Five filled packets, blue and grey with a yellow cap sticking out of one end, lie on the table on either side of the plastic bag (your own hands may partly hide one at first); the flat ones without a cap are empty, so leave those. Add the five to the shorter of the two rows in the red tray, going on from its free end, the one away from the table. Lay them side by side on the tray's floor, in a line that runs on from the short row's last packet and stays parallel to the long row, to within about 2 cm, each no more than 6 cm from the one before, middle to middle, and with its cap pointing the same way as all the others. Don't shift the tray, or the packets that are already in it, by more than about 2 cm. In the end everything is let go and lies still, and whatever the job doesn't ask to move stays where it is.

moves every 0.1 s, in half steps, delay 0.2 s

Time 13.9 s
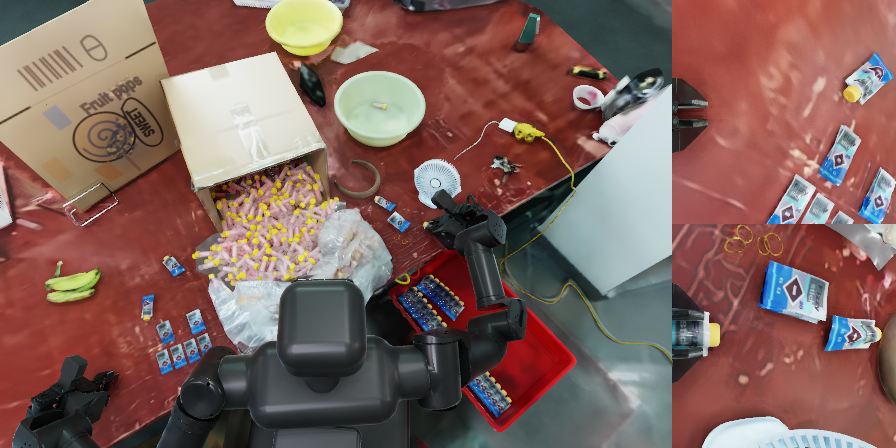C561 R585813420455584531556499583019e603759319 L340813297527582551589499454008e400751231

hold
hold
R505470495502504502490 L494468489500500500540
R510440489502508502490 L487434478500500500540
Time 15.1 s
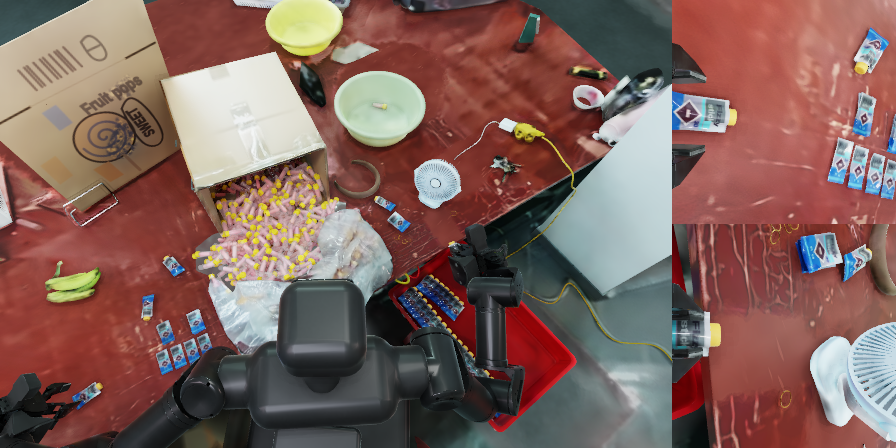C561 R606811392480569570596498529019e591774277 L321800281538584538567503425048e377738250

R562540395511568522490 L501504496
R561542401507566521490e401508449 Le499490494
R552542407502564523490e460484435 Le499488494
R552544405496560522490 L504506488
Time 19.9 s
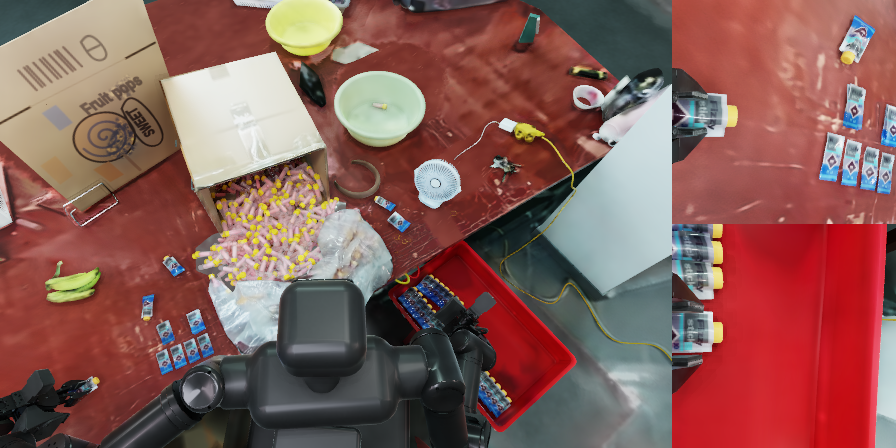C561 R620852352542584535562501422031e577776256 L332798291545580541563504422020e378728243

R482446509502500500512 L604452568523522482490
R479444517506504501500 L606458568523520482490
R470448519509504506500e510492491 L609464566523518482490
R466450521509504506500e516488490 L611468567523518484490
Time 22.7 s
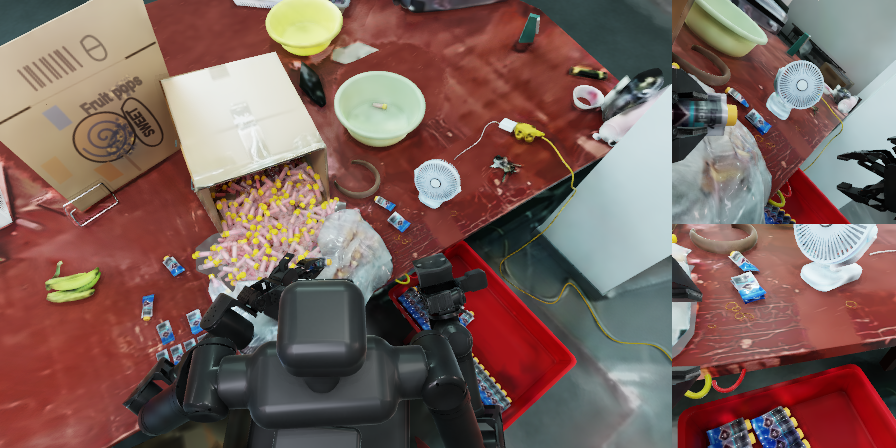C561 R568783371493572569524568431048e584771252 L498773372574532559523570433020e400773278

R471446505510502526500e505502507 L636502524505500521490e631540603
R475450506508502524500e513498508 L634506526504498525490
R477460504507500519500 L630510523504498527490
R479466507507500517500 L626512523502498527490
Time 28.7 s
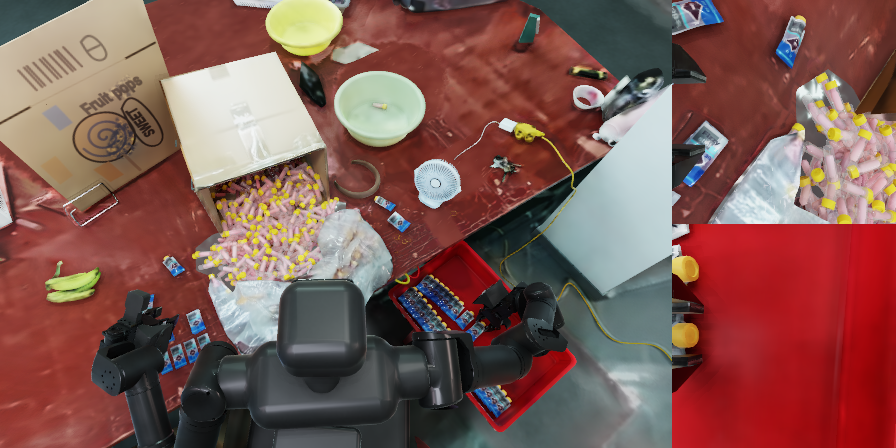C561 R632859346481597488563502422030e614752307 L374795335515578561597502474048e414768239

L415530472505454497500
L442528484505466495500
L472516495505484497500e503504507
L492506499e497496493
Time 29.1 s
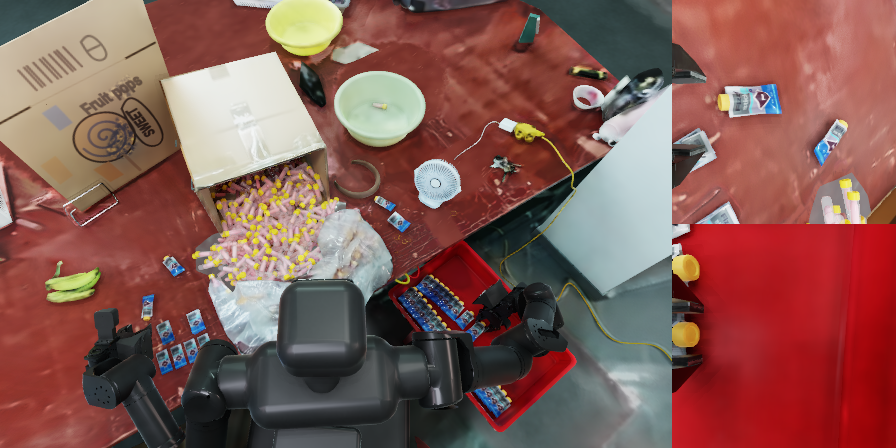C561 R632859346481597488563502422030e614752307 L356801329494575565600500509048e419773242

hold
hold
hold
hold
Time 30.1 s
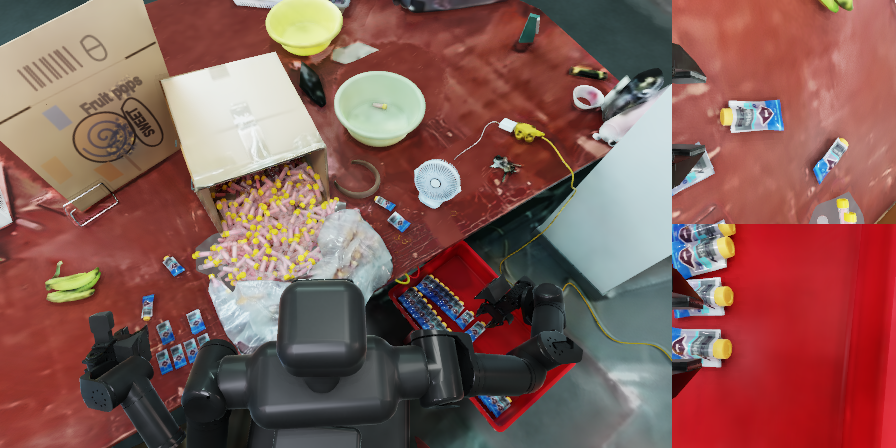C561 R628842350478597492567509426046e620746297 L355802329494575566599499511048e419773242

R420430554529452507500
R421434564532452505500
R417440572534452504500
R416442579534454502500
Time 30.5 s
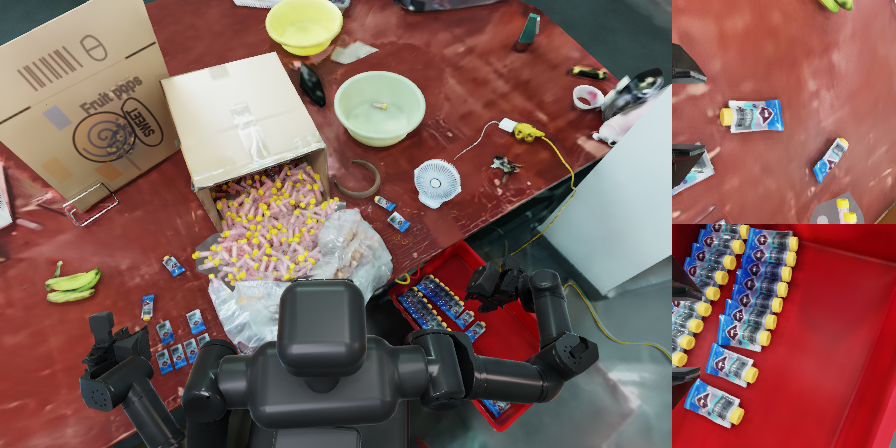C561 R612828360473596504586526455049e624740293 L355802329494575566599499511048e419773242

R413444587533454499500
R414446589531454497500
R414448593529456495500e491498557
R415448596530456493500e487496567
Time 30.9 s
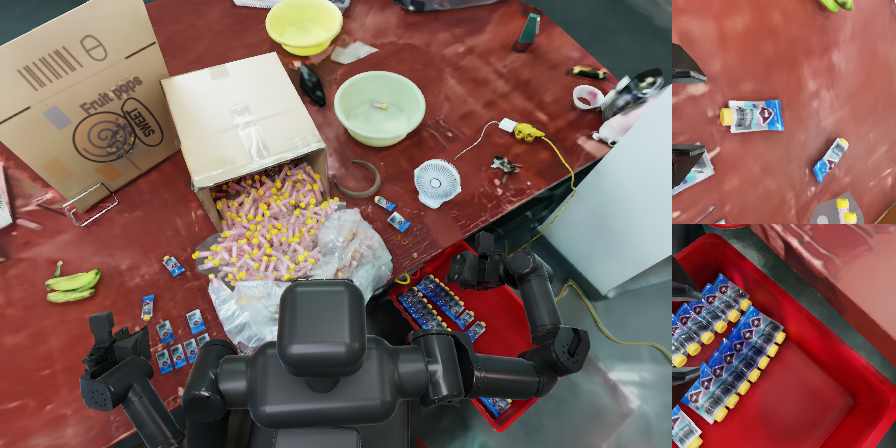C561 R596818376471594516595531492049e622741298 L355802329494575566599499511048e419773242

R420452594526456488500
R417454596525456486500
R414454601523456485500
R418454604519458485500e457478600
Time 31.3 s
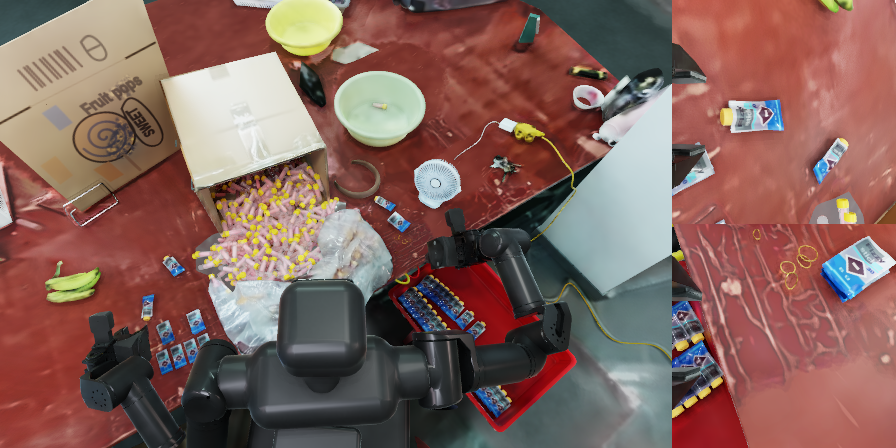C561 R580810394472593524594522527049e617742313 L355802329494575566599499511048e419773242

R420456604515458484500e452462606
R430460606513458480500
R430464608511458480500
R432468606508460477500
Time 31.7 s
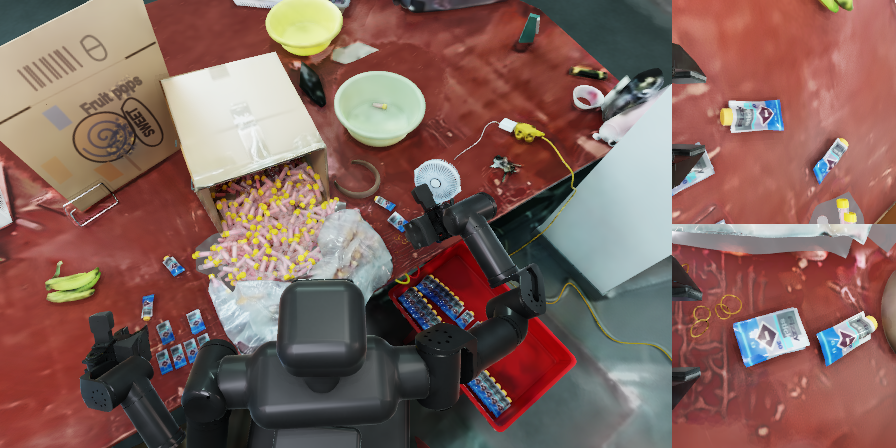C561 R565803415474593526582508556049e606738332 L355802329494575566599499511048e419773242

R440474606504462476500
R444478604502464478500
R466492584501474480500
R480504562501484484500
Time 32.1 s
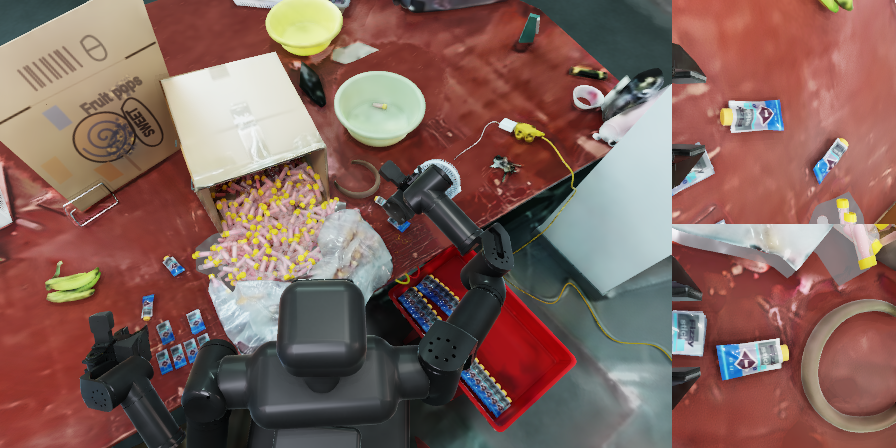C561 R550799435479596521562496578049e589729350 L355802329494575566599499511048e419773242

R499508532499494492500
R506502511
R510498504
R506496503
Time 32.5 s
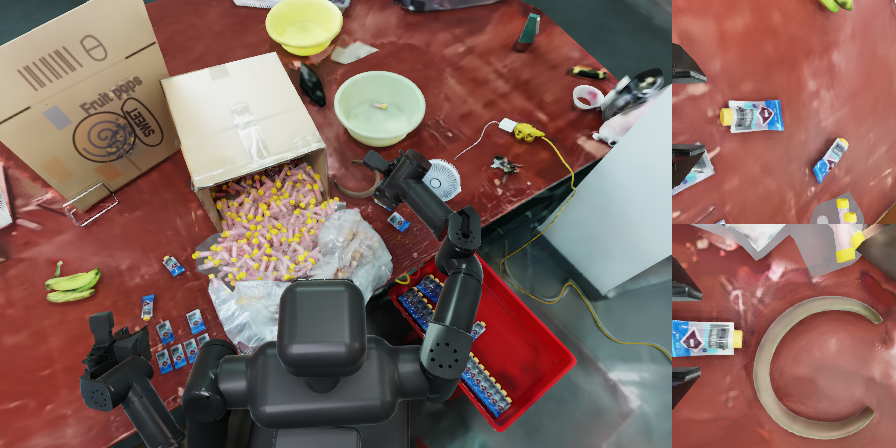C561 R547800443483597520556493583049e576726357 L355802329494575566599499511048e419773242

R506498503
R506498501
hold
hold
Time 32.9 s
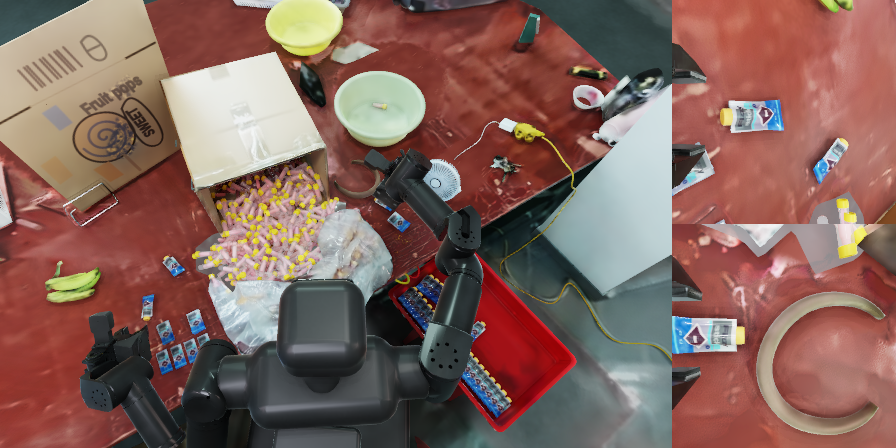C561 R547800443484597520556493582049e575726357 L355802329494575566599499511048e419773243

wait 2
R495532507 L500524524500498500500
R490562514500496500500 L498548550500496500500
R487574506 L505552556
R493566503 L504544547500498498500
R495544503 L503530533
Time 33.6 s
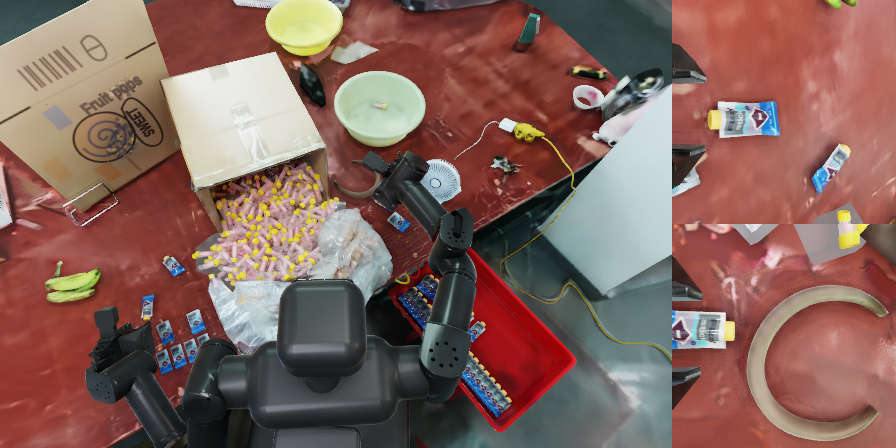C561 R546808446483597520554492583049e570729358 L355809336492575566599500513048e419775247

R496532499 L502520523e487496504
R498514500500498500460 L498508510500500500460e485490491
R498504498498498500460 L502500500498502500460
R500500498498500500471 L502498498498500500472
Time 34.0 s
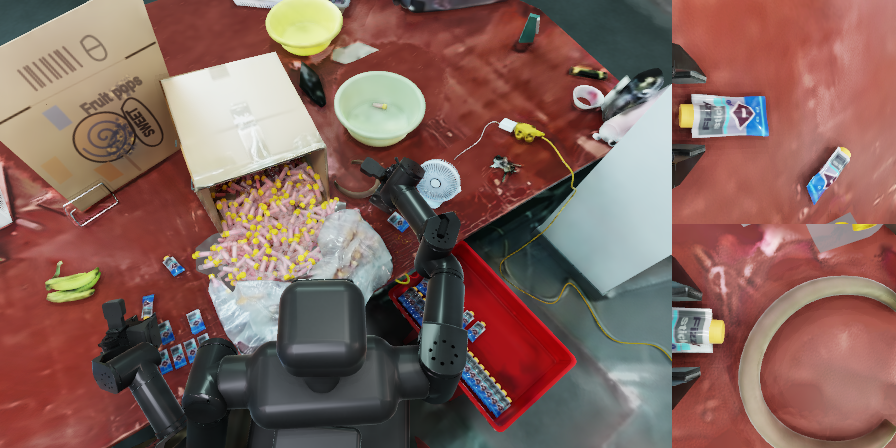C561 R545814446484597520554492584038e564732358 L354813341491575566599499514036e418776250

R500500500500500500490 L504500501500500500490
R498500500500500500490 L504500501500500500490
R498500500500500500490 L502502500500500500490
hold
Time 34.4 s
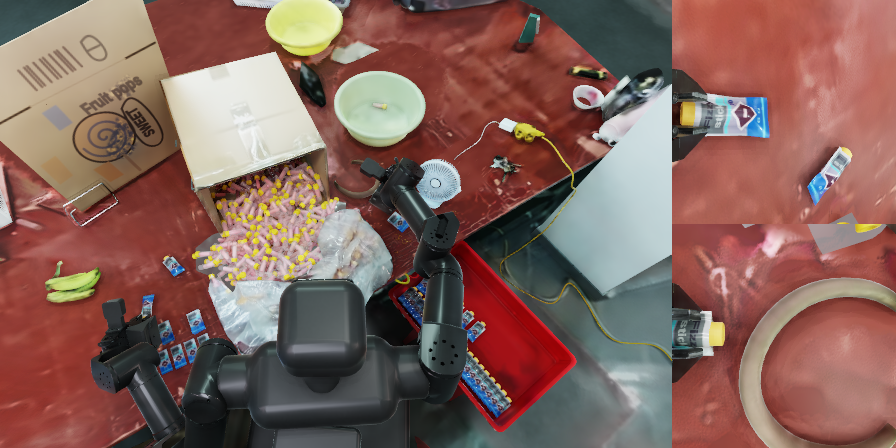C561 R545814446484597519554492584019e564732358 L354813341491575566599499514019e417776249

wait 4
R500468498 L504464503500502500490
R501436496502500500490 L506430503
R512426478508508503490 L537408520502520500490
R520436455511514506490 L573410534502534498490
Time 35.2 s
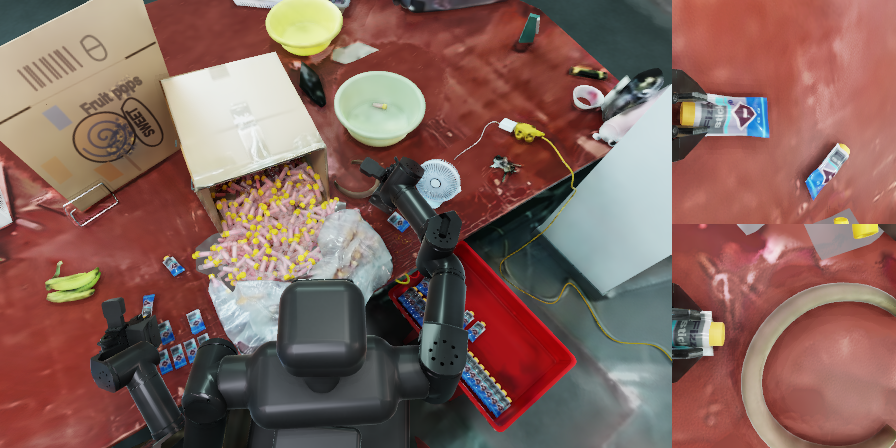C561 R545809445484597519555492583019e571731356 L355807341492575565599499513019e414774249

R537460423513520510490 L595426540504542499490
R544478402514528514490 L608442544504548499490
R559498388510534516490 L616454543507550497490
R562508384508536515490 L620460544509550497490
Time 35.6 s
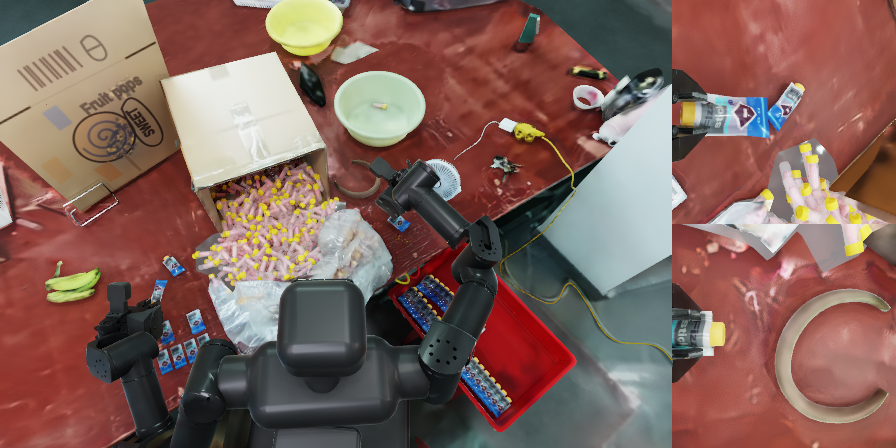C561 R553799432484593532569487572019e592732346 L373791349513574566599497484019e406770248

R569520386504538515490 L621468540509548497490
R575526387502540514490 L623468540511548498490
R581532390498544512490 L625472539514546498490
R583536390496544512490 L627474539516544501490
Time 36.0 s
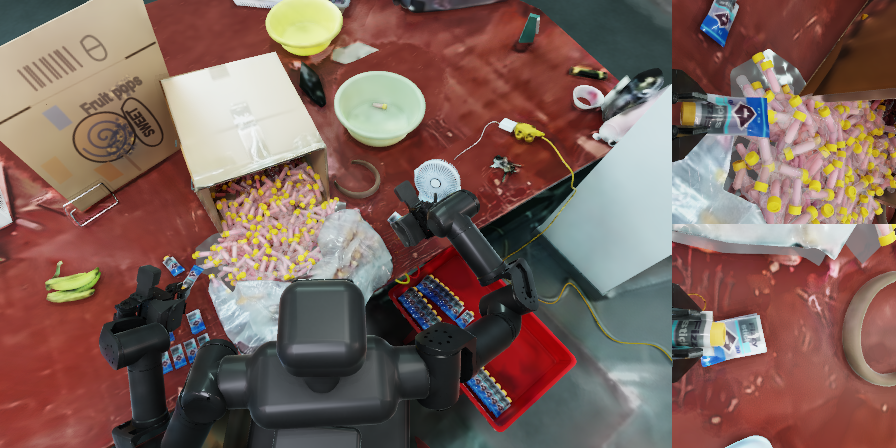C561 R565801410485590541586492550019e609744324 L398784358537569563587498451019e402769251

R582540394494544511490 L628478535516542501490
R584544394492544509490 L628478533516542501490
R585546392491546507490 L629482531518540501490
R587548391489546504490e512496378 L631482532520538503490
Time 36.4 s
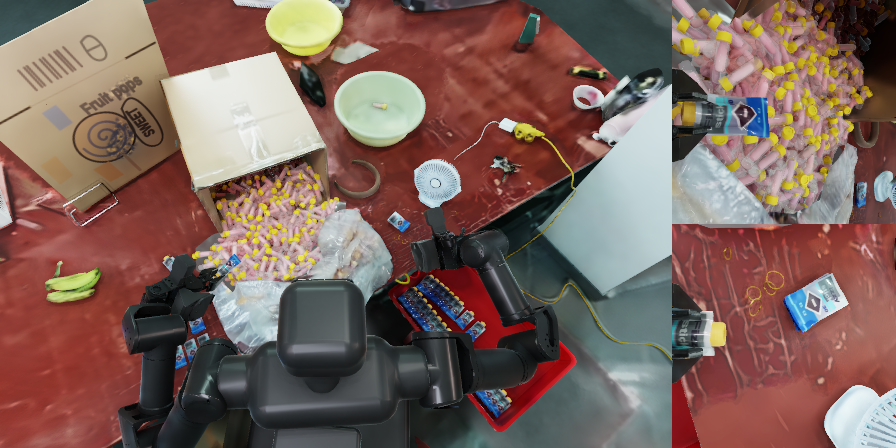C561 R581806391491590544598500520019e617750299 L424779365554562556568506427019e399770258

R585550392487546506490e495506384 L631484528520536503490
R587552393487548506490 L630484525521534506490
R586552399487550504490 L630488523523532508490
R585552401488550502490 L632488522523530510490
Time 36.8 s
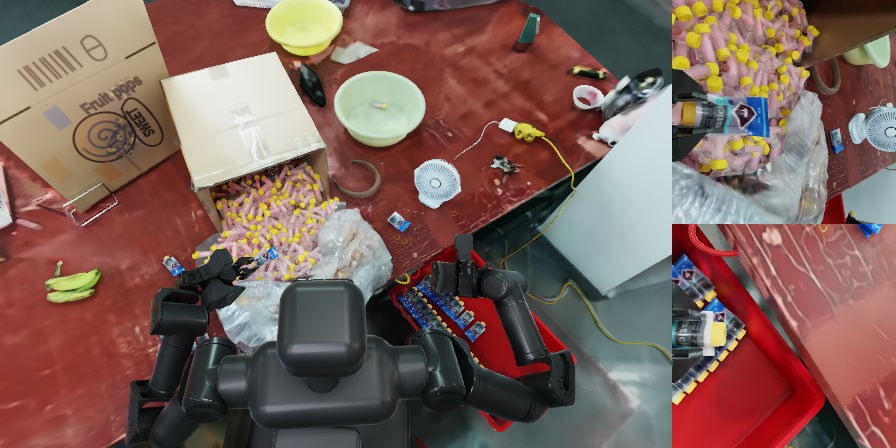C561 R598815371501592538599504486019e617751276 L450776372566556550548520415019e397771268

R585554404488550502490 L633490518522528512490
R587556405488552502490 L633492516524528512490
R584562408488550500490 L634494512524524516490
R584566410486550500490 L632496512523522518490
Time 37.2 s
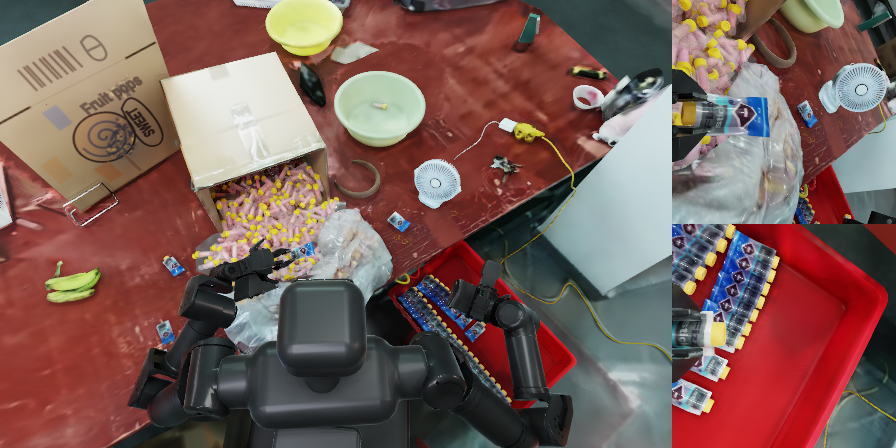C561 R615826352512595528588503452019e610755261 L477773377571553547529539413019e397772285

R578576418486546498490 L636494508523522522490
R573582425488542498490 L633498508522518526490
R545590451492526499490 L635500502524516528490
R520592477496514499490e477534518 L634504500523514532490
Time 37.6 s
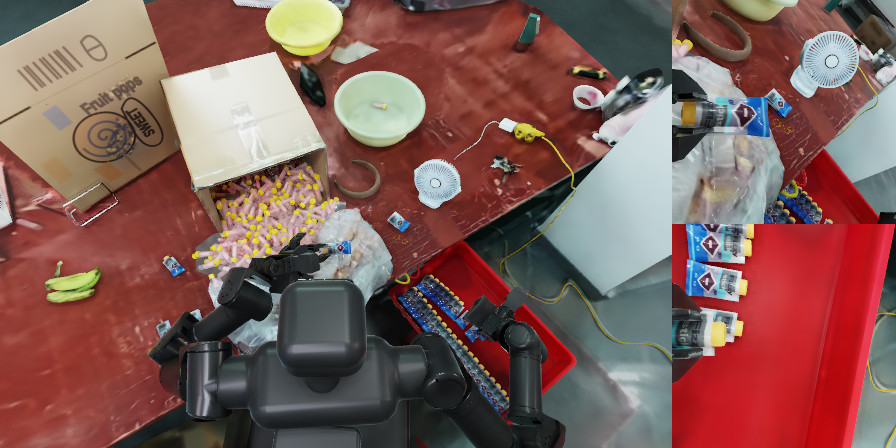C561 R631841335521597514567496426019e604758255 L503772381568555548511558419019e407771308

R501574494e482530521 L631508495518512535490
R498556500 L622510498518508537490
R499534504 L593514501515506531490
R500522500 L564516504511504522490
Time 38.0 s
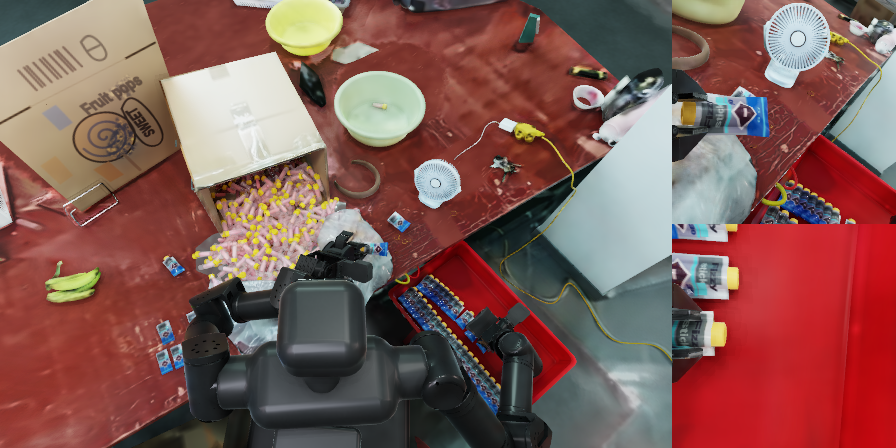C561 R634856332522597511563495422019e601763257 L530772381557563553490569428019e426765331

R500512502500500500514 L527512507504500511490
R500506500500500500513 L506506503
R500502500500500500509 L497502504e503508492
Le503508492
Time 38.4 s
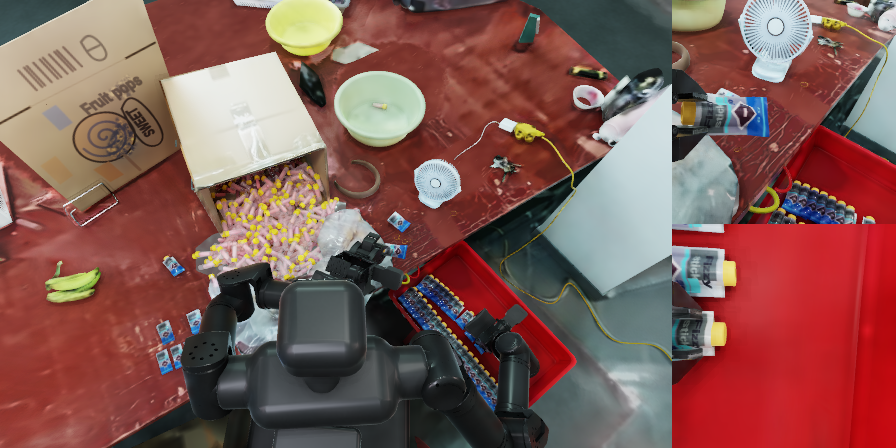C561 R634859332522597511563495422029e600764258 L538774381552565555482571432019e438760339

hold
hold
hold
hold
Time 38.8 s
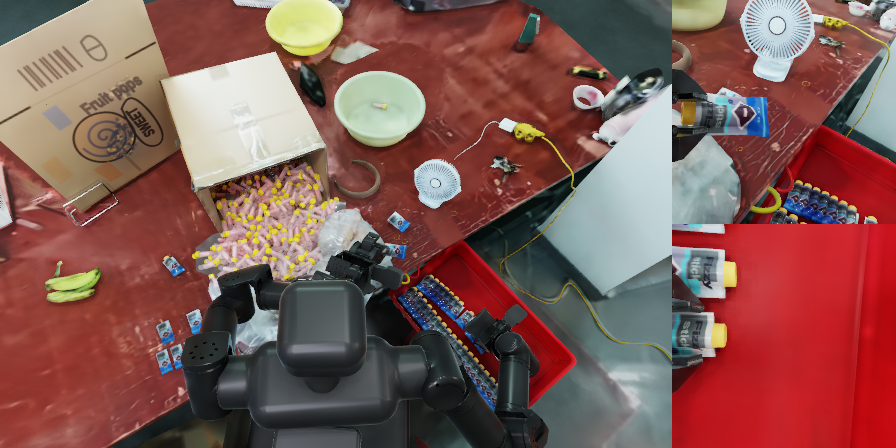C561 R634859332522597511563495422030e600764258 L538775381552565555482571432019e438761338

hold
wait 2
R502468500
R502434500
R481408519508502503518
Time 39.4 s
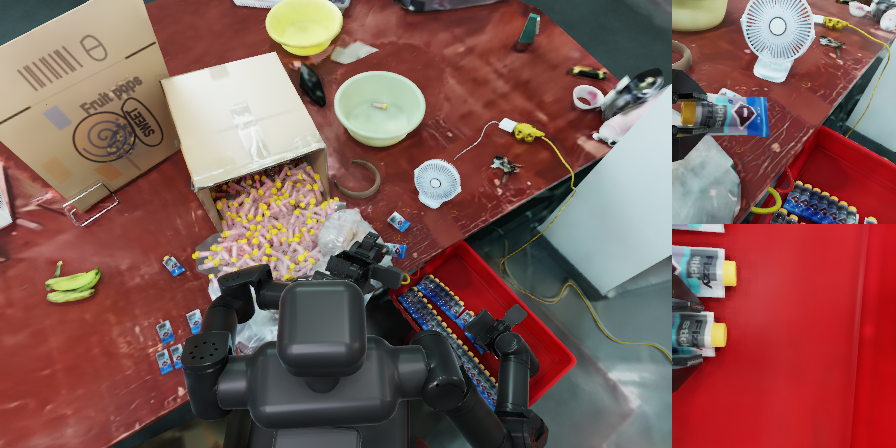C561 R633857332522597510562494422030e600763257 L538774381552565555483571432019e438761338

R458398532512504504518
R430410545519506509512
R414424555522508514500
R403432557524510516500
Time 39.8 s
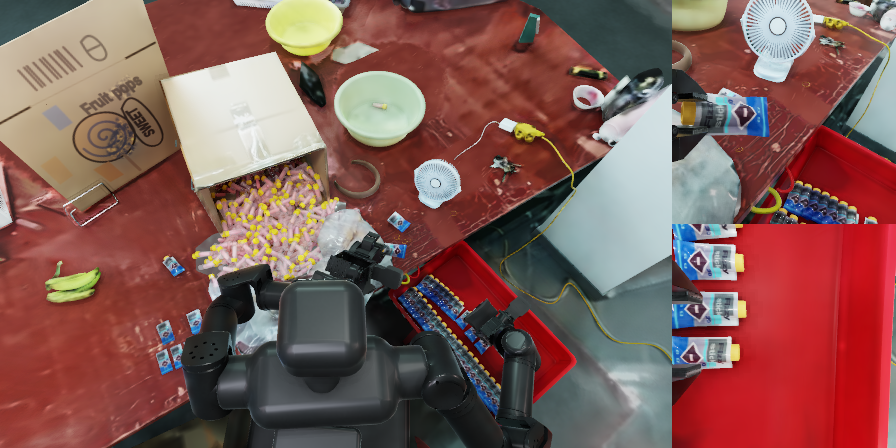C561 R625838338518597517560503420047e597763253 L538774381552565555483571432019e438761338

R401432563525510518500e448534496
R397430558525510522500
R397430558525510522500
R398426554524512524500
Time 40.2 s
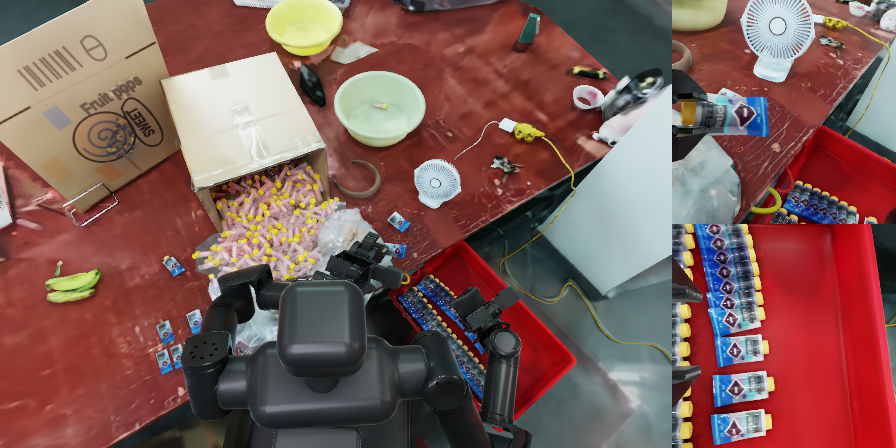C561 R605825349507595531551523417047e588768251 L538774381552565555483571432019e438761338

R396422552526512529500e479506491
R399418548525512531500e490498488
R401420534519510530500
R403414533519512532500
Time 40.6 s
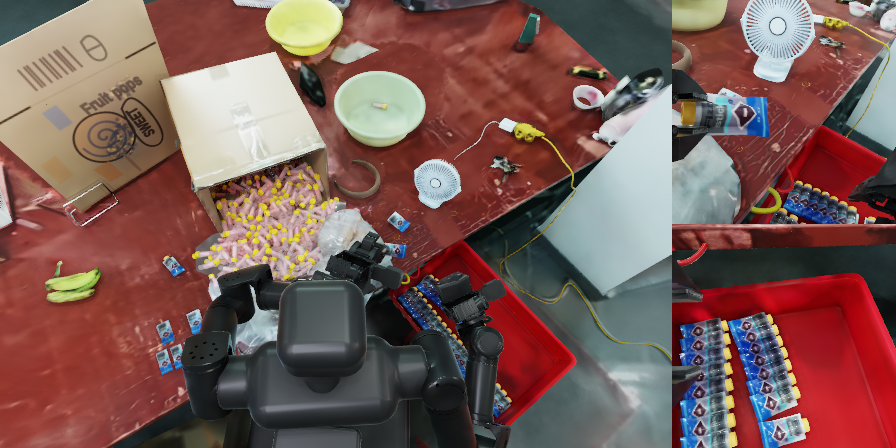C561 R585809360493588547536546419047e580773251 L538774381552565555483571432019e438761338

R405406537521514534500e469514505
R407398533520516536500e477510504
R409398526518514537500
R413396522518516539500
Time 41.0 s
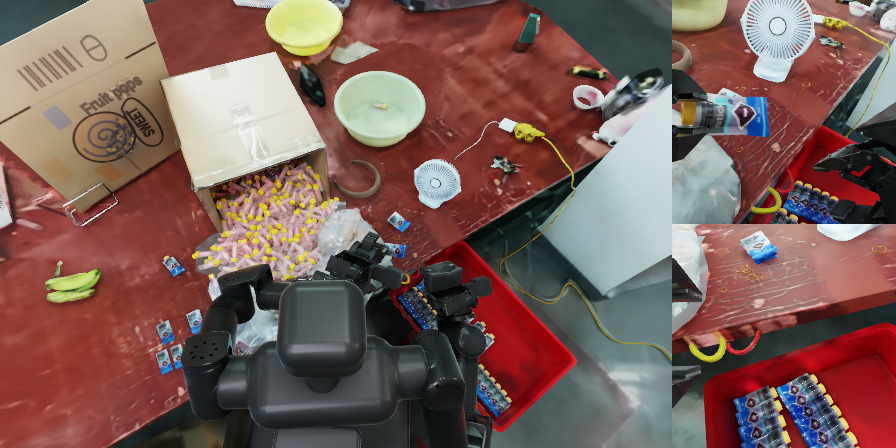C561 R567791367480578560513562423047e572776252 L538774381552565555483571432019e438761338

R419394521518518539500e453522525
R436416522515514531500e484514526
R448444522511508520500
R471472514506502511500
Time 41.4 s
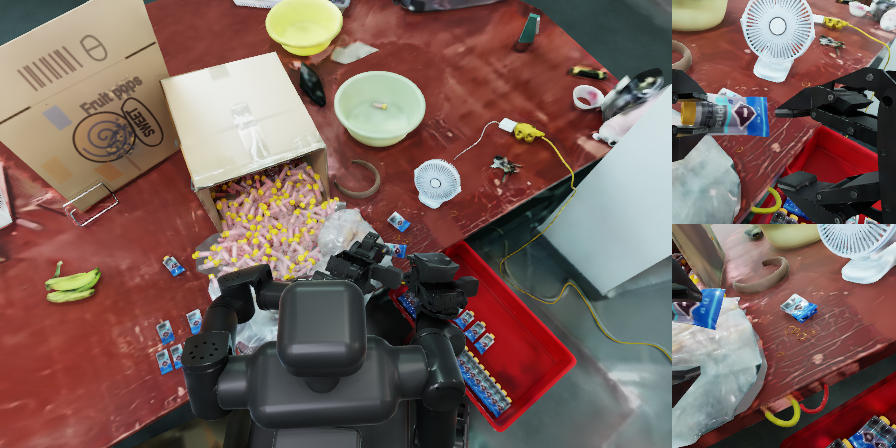C561 R552772371470564571486570430047e564779256 L538774381552565555483571432019e438761338

R485486504e505502507
R498496500e512498500
hold
hold
